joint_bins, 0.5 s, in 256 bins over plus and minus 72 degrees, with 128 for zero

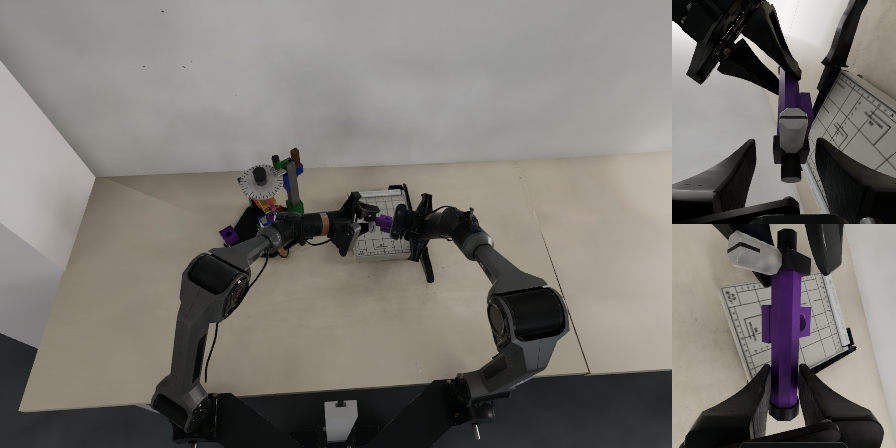R joints 7 91 -56 28 29 -92, 384 -205 123, 48 27 -84, 87 -29 41, 22. L joints -34 125 -84 76 -39 23, 410 -118 136, 28 -89 -35, -30 26 -92, 49. Camera -130 5 992, 53 -3 -85, -6 -100 0

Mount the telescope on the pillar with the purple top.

128 128 128 128 128 128 0 129 127 128 128 127 128 125
